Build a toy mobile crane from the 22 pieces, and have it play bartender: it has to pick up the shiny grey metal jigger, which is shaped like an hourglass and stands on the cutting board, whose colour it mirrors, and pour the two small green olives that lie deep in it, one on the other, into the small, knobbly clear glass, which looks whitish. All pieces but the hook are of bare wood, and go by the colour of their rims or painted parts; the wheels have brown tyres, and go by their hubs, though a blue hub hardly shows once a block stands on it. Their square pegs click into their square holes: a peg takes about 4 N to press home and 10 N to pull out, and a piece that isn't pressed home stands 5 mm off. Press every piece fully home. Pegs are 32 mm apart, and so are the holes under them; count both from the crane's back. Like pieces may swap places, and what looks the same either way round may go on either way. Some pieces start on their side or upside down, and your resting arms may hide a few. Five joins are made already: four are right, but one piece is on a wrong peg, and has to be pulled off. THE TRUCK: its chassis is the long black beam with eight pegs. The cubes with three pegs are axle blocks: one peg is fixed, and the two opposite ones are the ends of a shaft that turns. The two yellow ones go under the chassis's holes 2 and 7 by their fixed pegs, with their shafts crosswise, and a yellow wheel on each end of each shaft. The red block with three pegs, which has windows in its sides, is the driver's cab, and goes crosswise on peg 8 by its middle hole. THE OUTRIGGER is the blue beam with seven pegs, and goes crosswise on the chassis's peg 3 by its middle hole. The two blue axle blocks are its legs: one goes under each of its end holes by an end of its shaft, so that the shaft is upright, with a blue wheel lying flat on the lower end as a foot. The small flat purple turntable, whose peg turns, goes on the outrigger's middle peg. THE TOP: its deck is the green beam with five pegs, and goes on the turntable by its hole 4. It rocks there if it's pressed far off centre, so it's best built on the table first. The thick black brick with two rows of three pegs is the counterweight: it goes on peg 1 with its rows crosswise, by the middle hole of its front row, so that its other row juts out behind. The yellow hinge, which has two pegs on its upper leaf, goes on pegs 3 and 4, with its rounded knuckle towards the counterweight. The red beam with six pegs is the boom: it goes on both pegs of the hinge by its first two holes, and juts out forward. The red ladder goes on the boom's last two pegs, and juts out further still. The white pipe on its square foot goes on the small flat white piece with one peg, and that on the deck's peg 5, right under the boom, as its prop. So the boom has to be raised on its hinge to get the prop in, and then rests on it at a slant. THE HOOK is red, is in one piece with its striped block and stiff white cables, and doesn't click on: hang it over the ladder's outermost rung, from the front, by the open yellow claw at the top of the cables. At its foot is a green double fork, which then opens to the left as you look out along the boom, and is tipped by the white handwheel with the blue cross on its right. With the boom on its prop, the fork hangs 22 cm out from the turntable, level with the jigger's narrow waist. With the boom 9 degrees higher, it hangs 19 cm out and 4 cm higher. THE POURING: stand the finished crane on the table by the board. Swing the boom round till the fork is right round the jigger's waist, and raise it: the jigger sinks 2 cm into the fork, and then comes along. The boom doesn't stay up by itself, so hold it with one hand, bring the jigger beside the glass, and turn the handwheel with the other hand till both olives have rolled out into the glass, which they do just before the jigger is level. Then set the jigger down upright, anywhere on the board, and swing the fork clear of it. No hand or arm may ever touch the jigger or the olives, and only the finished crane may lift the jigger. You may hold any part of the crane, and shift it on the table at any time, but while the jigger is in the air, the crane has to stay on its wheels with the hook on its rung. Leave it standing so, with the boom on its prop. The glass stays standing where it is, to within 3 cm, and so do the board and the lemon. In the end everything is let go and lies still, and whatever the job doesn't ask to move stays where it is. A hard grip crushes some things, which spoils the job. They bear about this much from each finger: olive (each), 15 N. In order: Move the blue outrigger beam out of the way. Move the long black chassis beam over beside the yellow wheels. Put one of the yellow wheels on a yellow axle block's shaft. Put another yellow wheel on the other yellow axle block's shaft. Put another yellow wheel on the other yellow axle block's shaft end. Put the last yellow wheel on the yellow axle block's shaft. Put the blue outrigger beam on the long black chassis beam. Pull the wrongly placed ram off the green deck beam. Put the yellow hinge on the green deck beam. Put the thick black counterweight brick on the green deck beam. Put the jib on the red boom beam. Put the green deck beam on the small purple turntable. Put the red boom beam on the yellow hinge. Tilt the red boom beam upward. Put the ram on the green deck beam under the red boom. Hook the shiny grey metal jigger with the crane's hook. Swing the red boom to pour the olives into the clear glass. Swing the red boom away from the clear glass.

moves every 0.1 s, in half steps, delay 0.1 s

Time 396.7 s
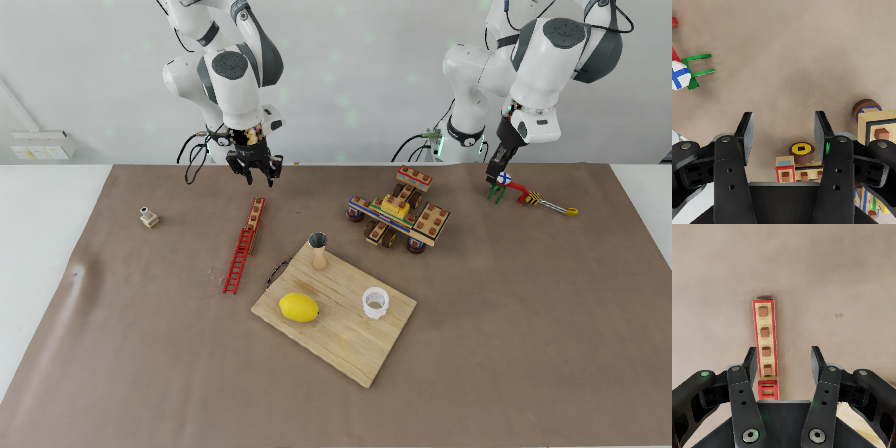C554 R454702424500600502599500486053e403587520 L600675409501600501436501423049e634590523

R466600510496494502500
R474588502
R482570496
R486556494
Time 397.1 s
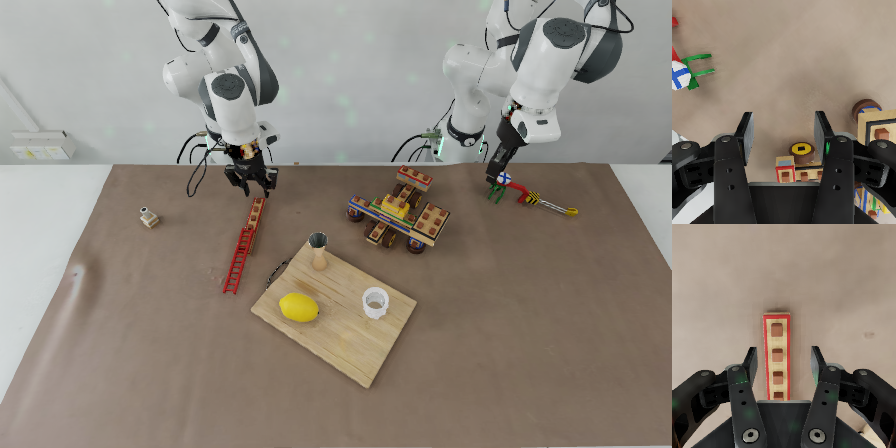C554 R450715427500600501599500488053e405587517 L600675409501600501436501423049e634590523

R488538494
R488524494
R488514494
R490508496
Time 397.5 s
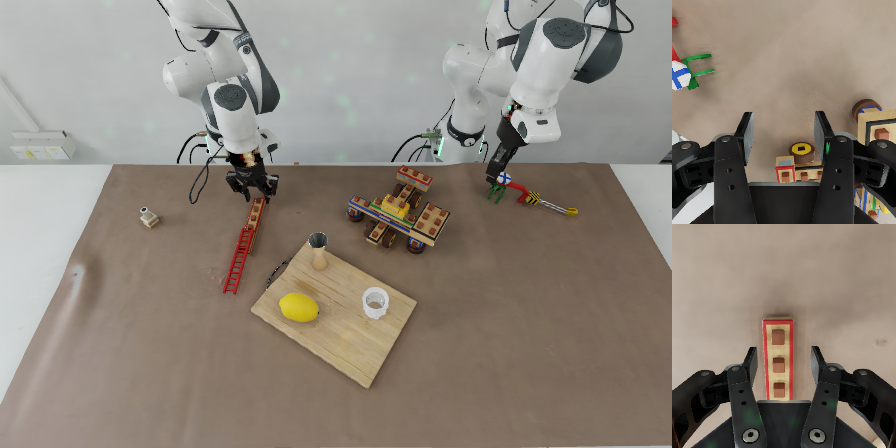C554 R450719426500600501599500488053e406586514 L600675409501600501436501423049e634590523

R490508496
R492508498
R496506500
R500504500
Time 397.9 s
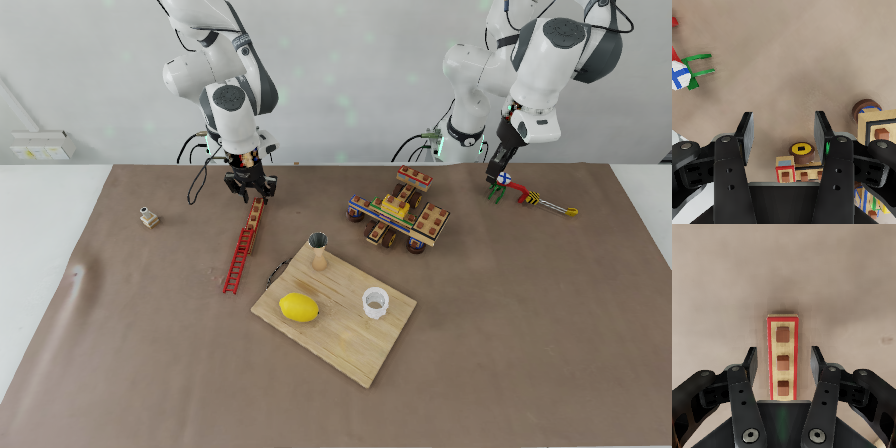C554 R449719426499600500599501488053e406586514 L600675409501600501436501423049e634590523

hold
hold
hold
hold
hold
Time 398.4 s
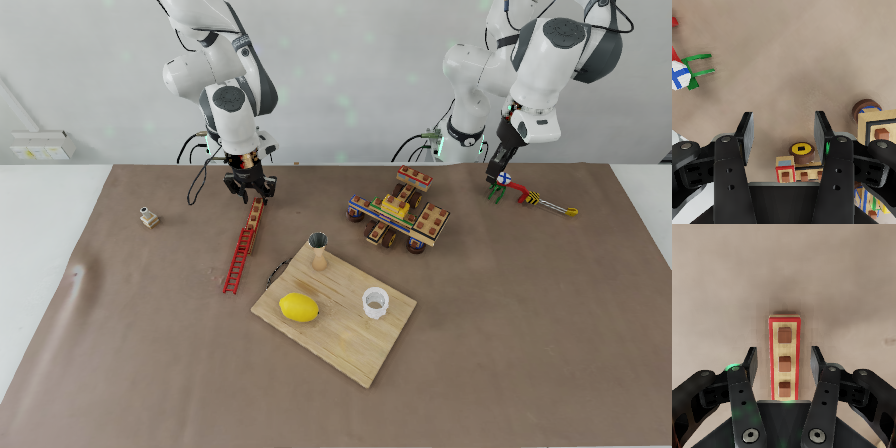C554 R449720426499600500599501489053e406586513 L600675409501600501436501423049e634590523

hold
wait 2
R500508500
R500516500
R500522500
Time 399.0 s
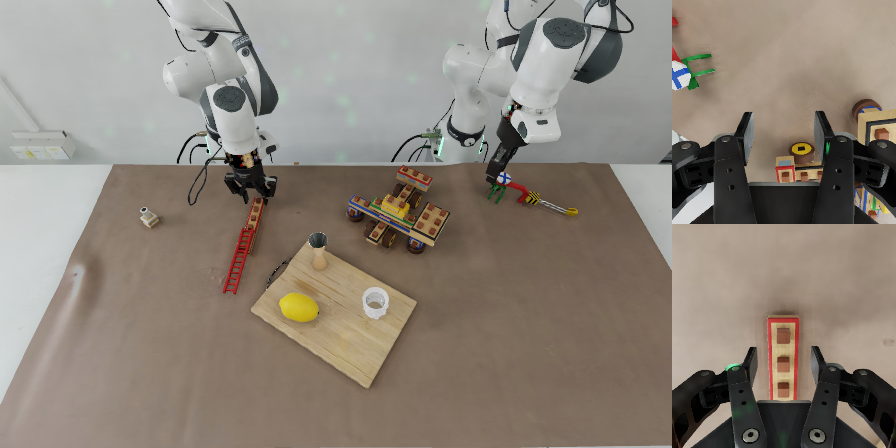C554 R449720426499600500599501489053e407586513 L600675409501600501436501423049e634590523

R500522502
R500522502
R500520502
R500520504
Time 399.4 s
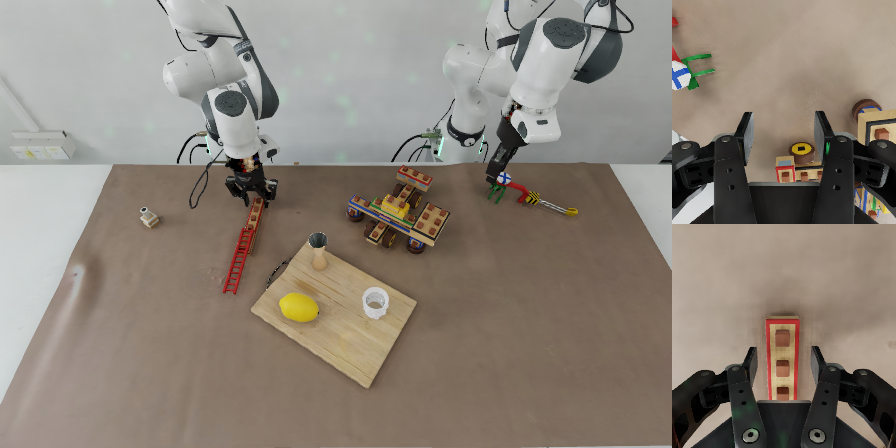C554 R449723425499600500599501489053e408586510 L600675409501600501436501423049e634590523

R500518504
R498512504
R498506504
R498504504
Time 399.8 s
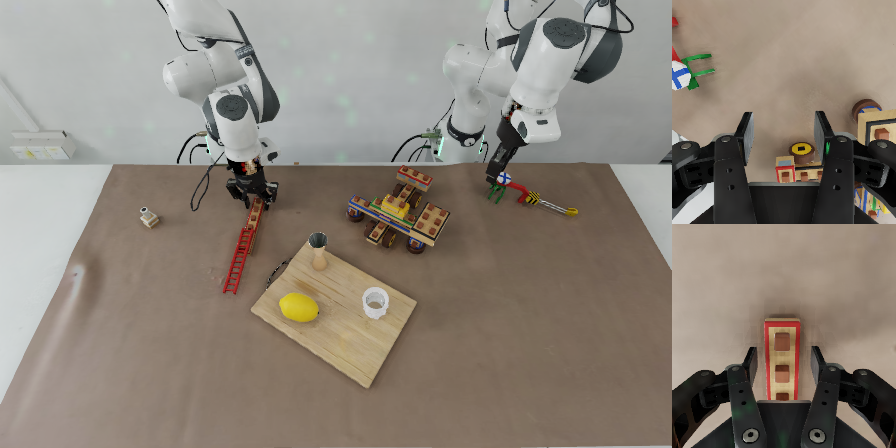C554 R449725425499600500599501489053e409586508 L600675409501600501436501423049e634590523

R500502504
R500502504
R500500504
R500500504500500500460
R500500502500500500460
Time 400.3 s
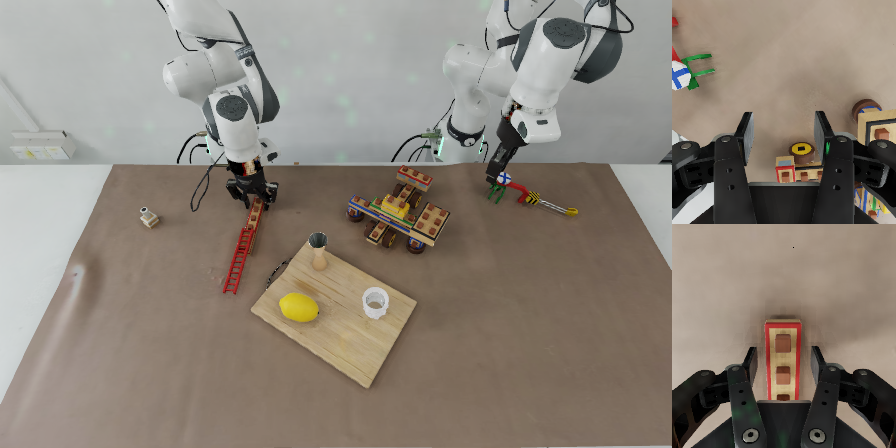C554 R449725425499600500599501489053e409586508 L600675409501600501436501423049e634590523

R500498502498500500460
R500498502498500500463
R500498502500500500469
R500498502500500500469
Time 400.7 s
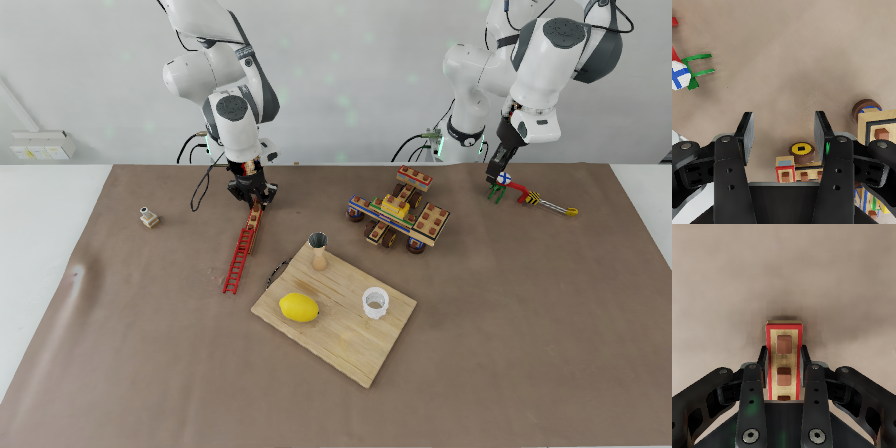C554 R449726426499600500599501489031e409586508 L600675409501600501436501423049e634590523

R500498502500500500469
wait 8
R500482502
R500466502
R502430500
R504396498500502500490
R514354494498508500490
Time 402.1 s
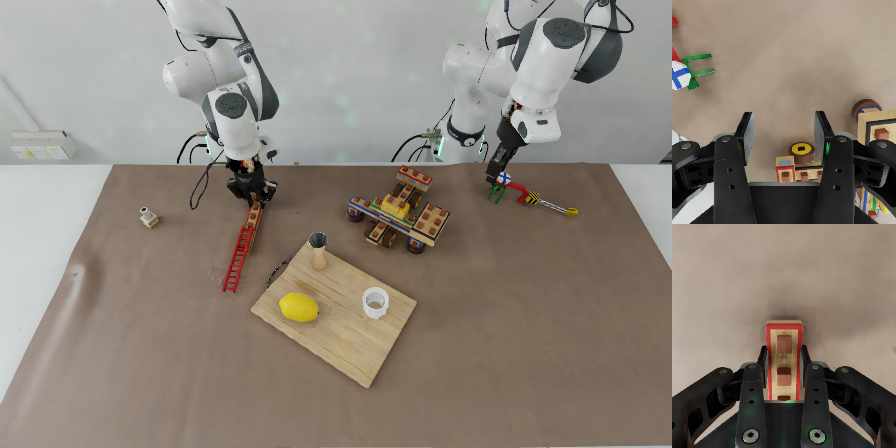C554 R449721426499600501599501489031e406587513 L600675409501600501436501423049e634590523

R524326492498514500490
R538310490498522500490
R548306488498528500490
R580326483500546500490
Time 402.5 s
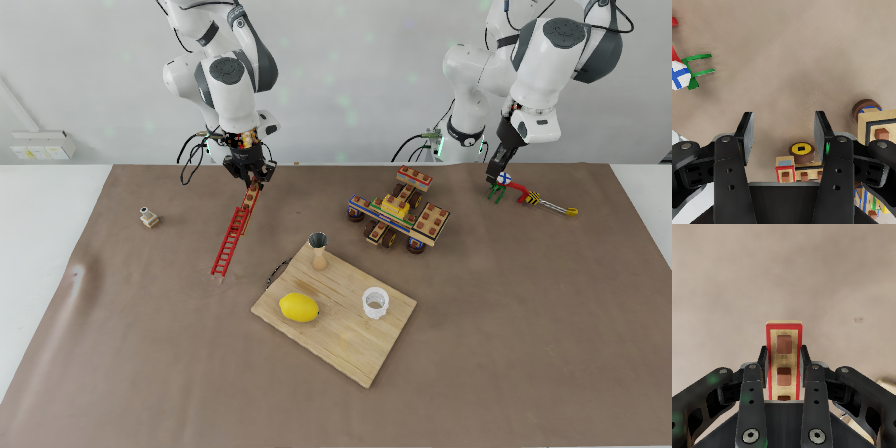C554 R452695425498600500598502480031e401588524 L600675409501600501436501423049e634590523

R608348477502562498490
R640396471504578498490
R658438465508586496490
R668478455512590498490
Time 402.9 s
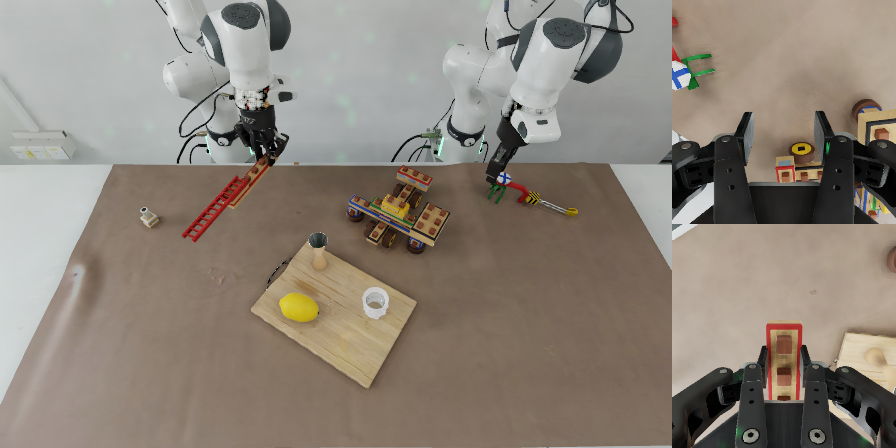C554 R467674423498600495584499446031e403588524 L600675409501600501436501423049e634590523

R672504449514590498490
R672512443516592498490
R672514443514592496490
R670510443514594494490
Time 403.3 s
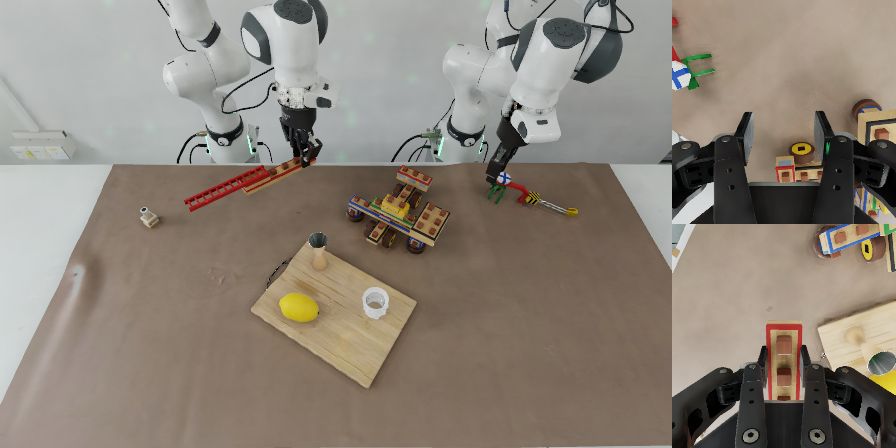C554 R490674417497600497550498413031e415587511 L600675409501600501436501423049e634590523

R668506445512594496490
R666504447512594498490
R664504445512592500490
R660510443510588500490
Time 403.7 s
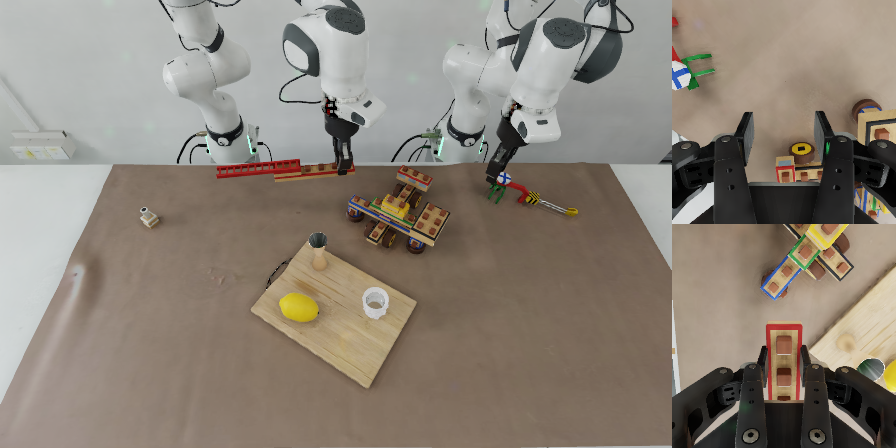C554 R513673412499600500502500400031e427589495 L600675409501600501436501423049e634590523

R656516443508586502490
R642530449508576502490
R630542453508568502490
R600556461508552502490
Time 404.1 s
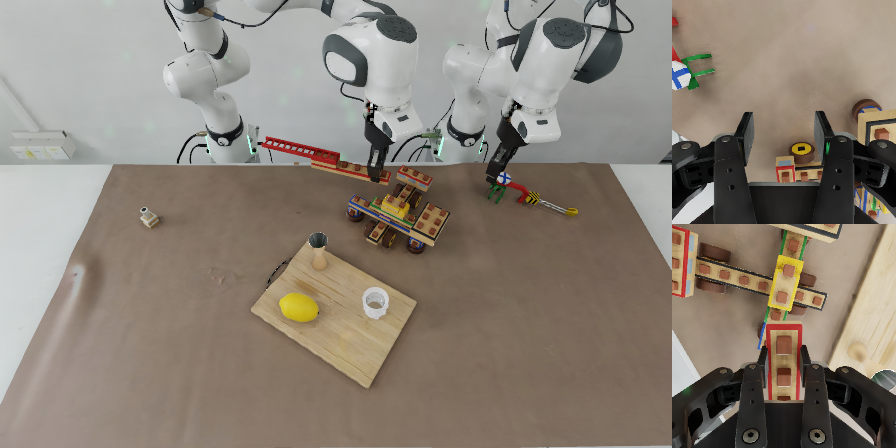C554 R533675407500600501461501408031e438596481 L600675409501600501436501423049e634590523

R572568467508538502490
R542564474506522502490
R522556478506512502490
R514536482502506502490
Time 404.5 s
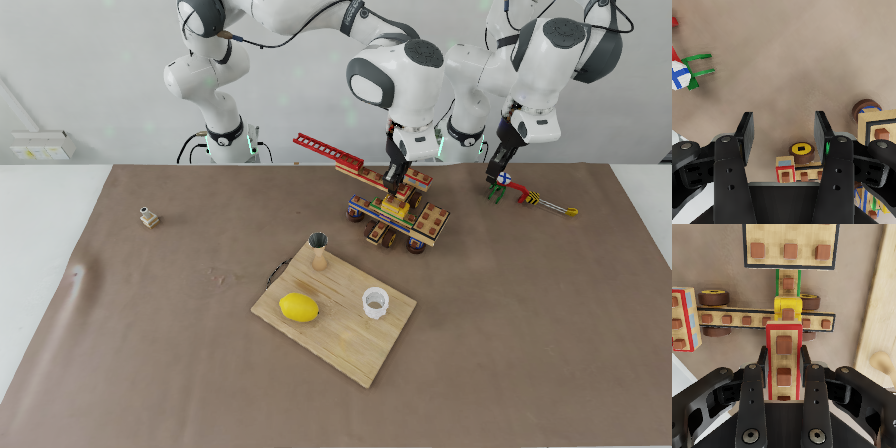C554 R541683405499600503448503415031e445601474 L600675409501600501436501423049e634590523

R512522484
R514514484
R514514486
R512514486
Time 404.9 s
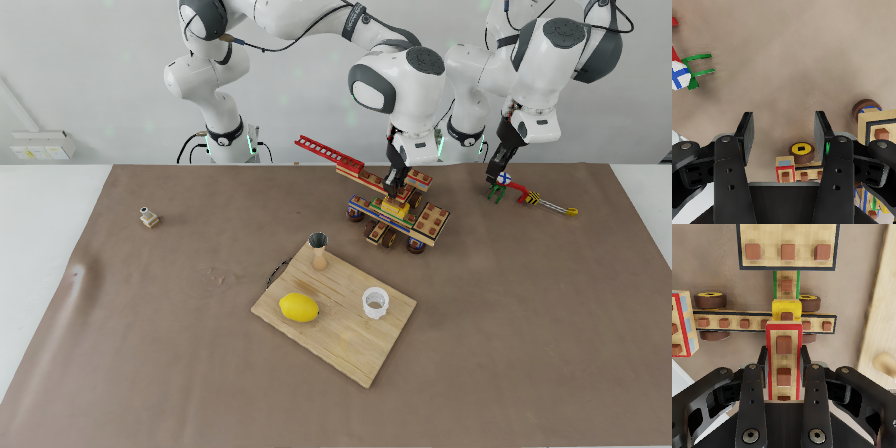C554 R541684405499600503447502415031e446602473 L600675409501600501436501423049e634590523

R512514486
R510514488
R508508492
R504502498
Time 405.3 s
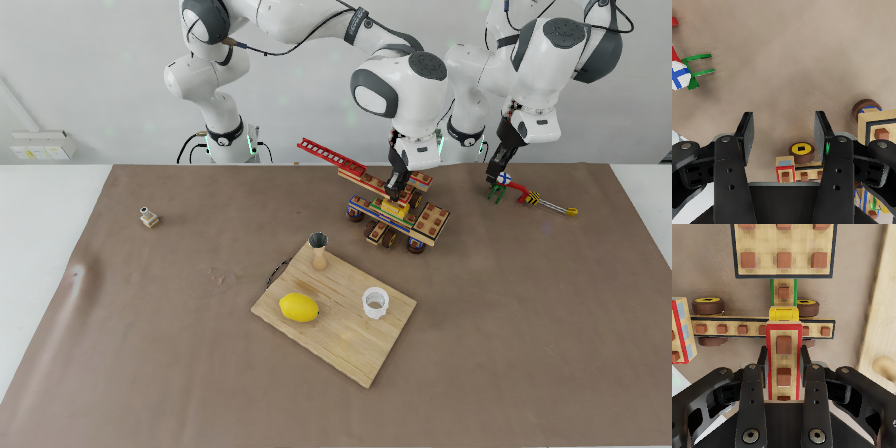C554 R543687403499600504447502416031e447604472 L600675409501600501436501423049e634590523

hold
R496494504
R494494504
R492496504
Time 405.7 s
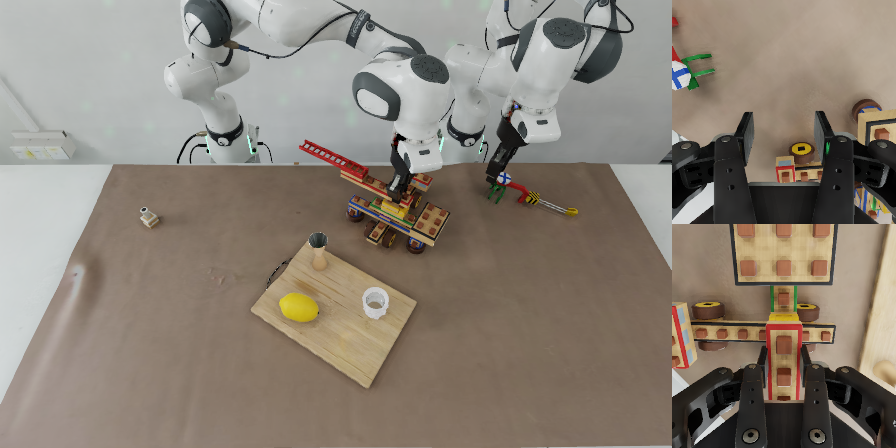C554 R543687403499600504447503416031e448605471 L600675409501600501436501423049e634590523

R492498504
R492498504
R492498504
R494498504
R494496504
R494496502
R496496502
R496498502
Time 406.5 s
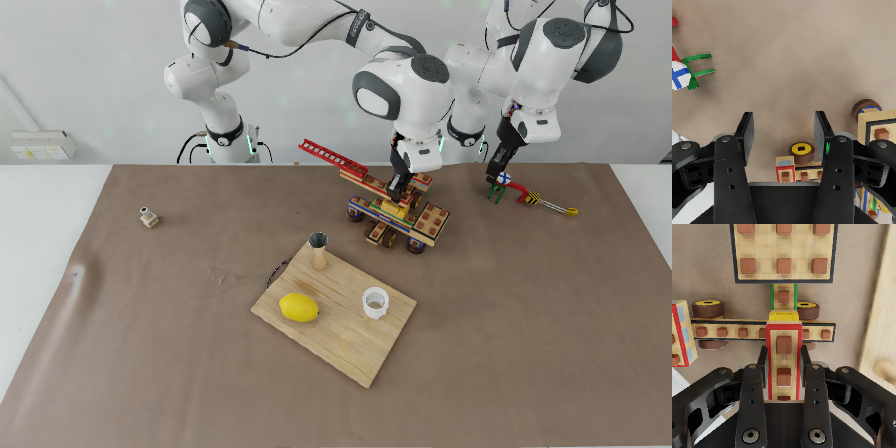C554 R543686403499600504447503416031e448604471 L600675409501600501436501423049e634590523

R496500502
R496502502
R496504502
hold
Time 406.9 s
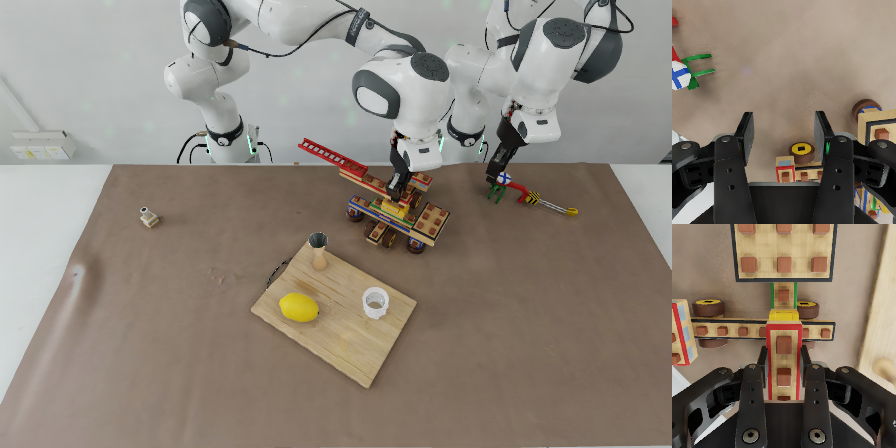C554 R543686403498600504447502415031e448604472 L600675409501600501436501423049e634590523

hold
hold
hold
hold
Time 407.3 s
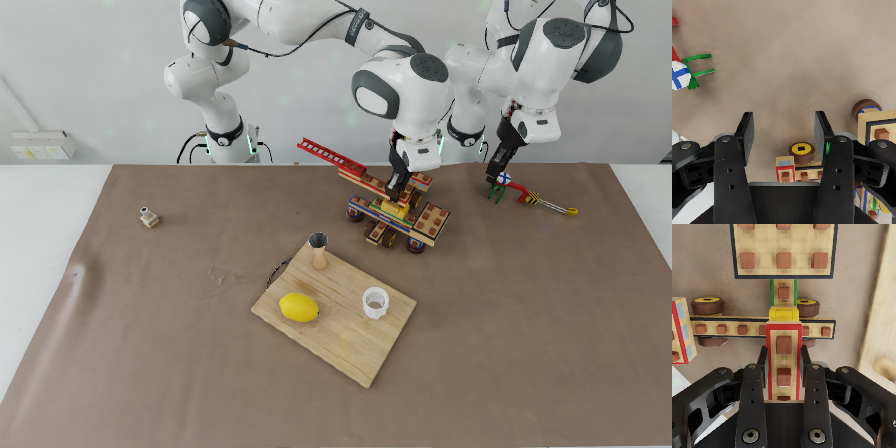C554 R542686403498600504447502416031e447604472 L600675409501600501436501423049e634590523

hold
R504502498
R504504498
R504504498
R504506498
R504506498
R506506498
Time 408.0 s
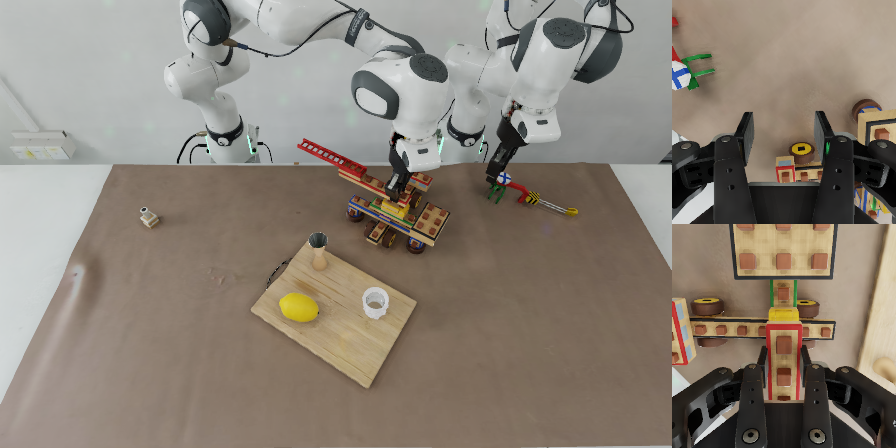C554 R542687403498600504447502415031e447604472 L600675409501600501436501423049e634590523

R506506498
R506506498
R506506498
R506506498
R506506498
R506506498
R506506498
R506506498
R504506498
R504506498500502502490
R504504498
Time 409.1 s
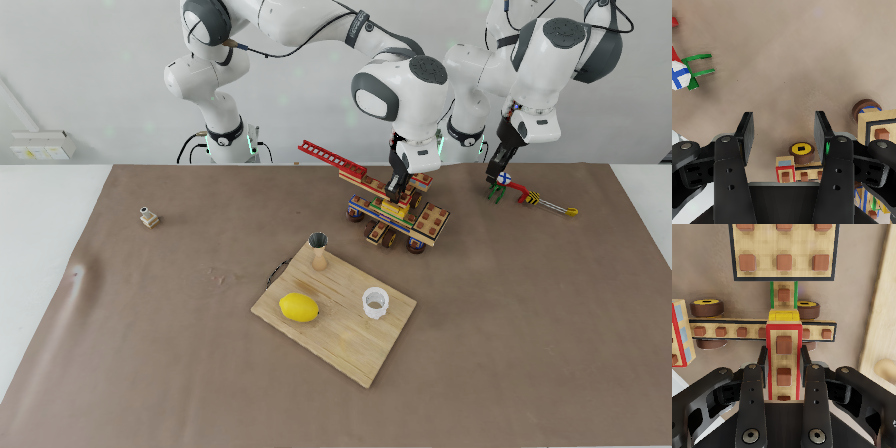C554 R542688403498600504446502416031e447604472 L600675409501600501436501423049e634590523

R504502498
R506498500
R506496500
R506496500
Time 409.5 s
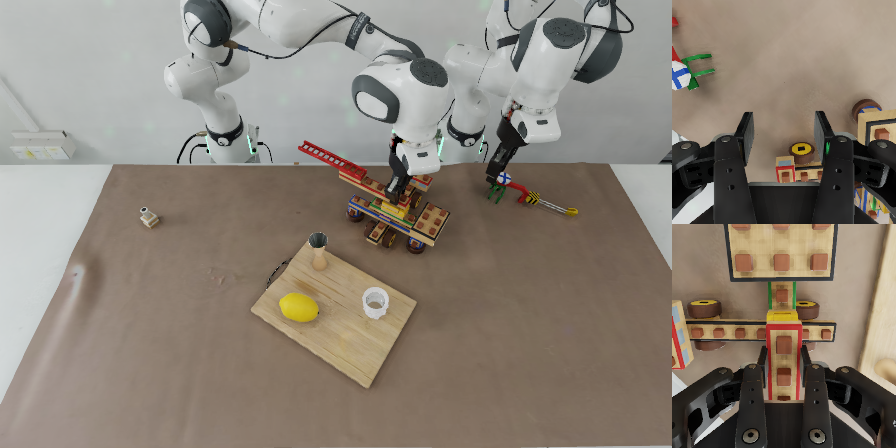C554 R543688403498600503446502416031e448604471 L600675409501600501436501423049e634590523

hold
R500502500
hold
R496502502
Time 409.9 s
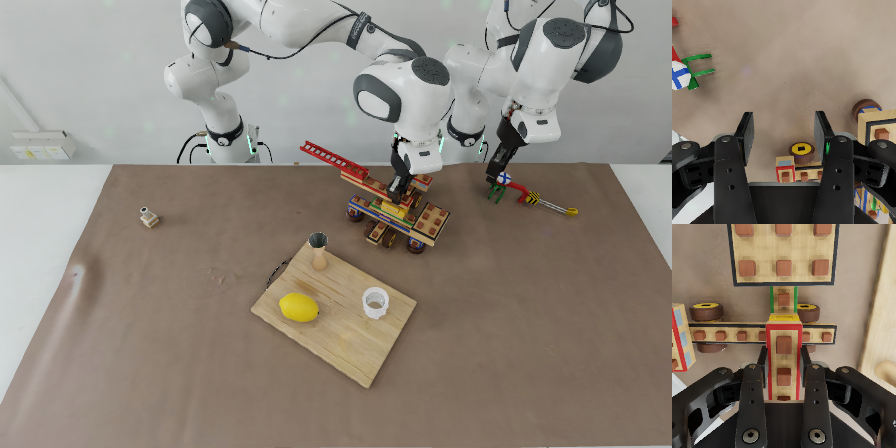C554 R543688403498600503446502416031e448605471 L600675409501600501436501423049e634590523

R496500502
hold
R498500500
hold
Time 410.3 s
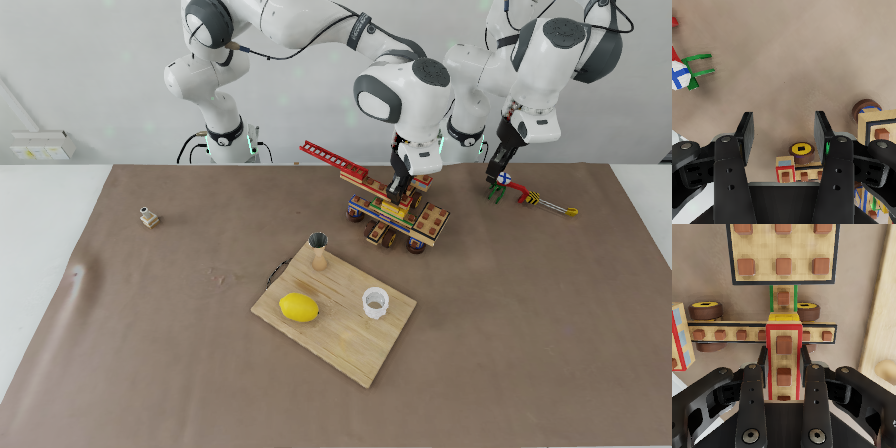C554 R543688403498600504446502416031e448605471 L600675409501600501436501423049e634590523

hold
R498502500
R498504500
R498504500
R498506500
R498506500
R498508500
R500508500
R498508500
R500508500
R500508500
R500508500
R500508500
R500506500
R500506500
R500506500
R500506500
R500498500
R500490500
R498484502
R494478504
R494478504
R494480504
R494478504
R494478504
R494478504
R494478504
R494480504
R494480504
R494484504
R496490502
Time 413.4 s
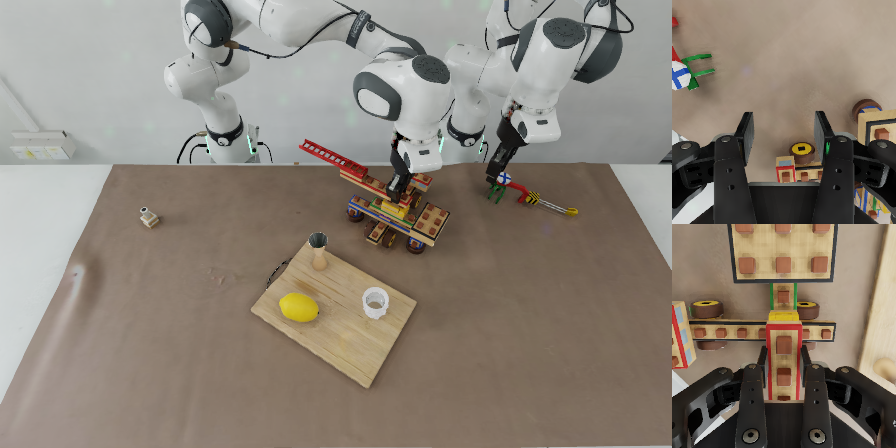C554 R543686403498600503446501416031e448604471 L600675409501600501436501423049e634590523

hold
hold
R500506500
R500506500
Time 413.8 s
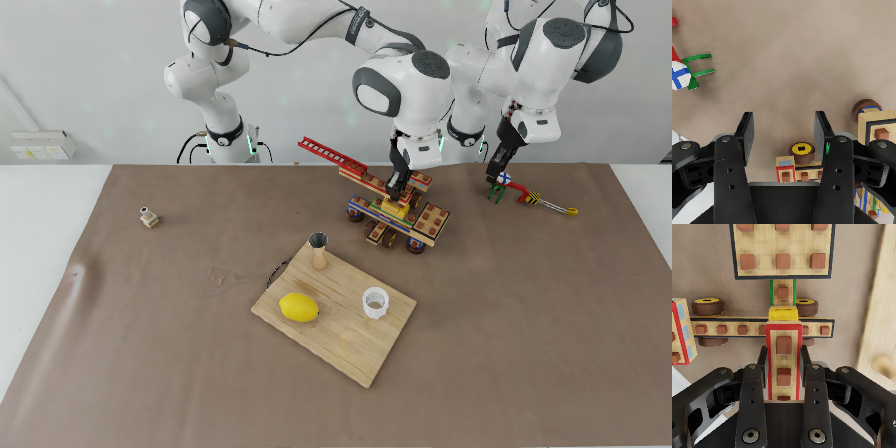C554 R542686403497600503446501416031e447604472 L600675409501600501436501423049e634590523

R500506500
R500506500
R502506500
R502504500
R502504500
R504502500
R504502500
R504502500
R504502500
R504502500
R504502500
R504500500
R504500500
R504500500
R504500500
R504500500
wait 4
R500502500502498502490
R500504500
